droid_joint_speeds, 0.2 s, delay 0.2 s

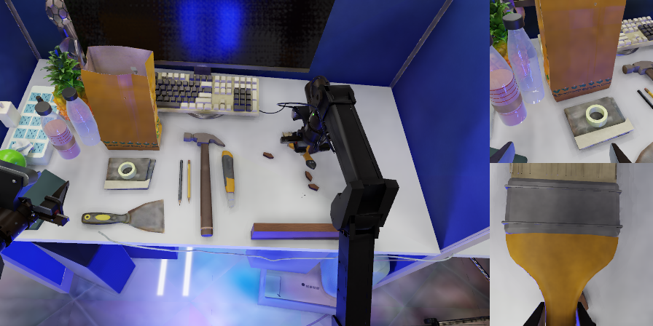R joints 1 140 136 -81 1 -1, 488 -290 73, 7 -2 -100, 5 -100 2, 20. L joints 16 57 35 -2 33 14, 335 299 201, 88 -33 -34, -35 -94 0, 61. Camera 0 -5 846, 50 -12 -86, -7 -99 10

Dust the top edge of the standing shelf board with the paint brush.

[-0.07, -0.44, -0.73, 0.03, 0.02, -0.30, 1.00, 0.00, 0.00, 0.00, 0.00, 0.00, 0.00, 0.30]
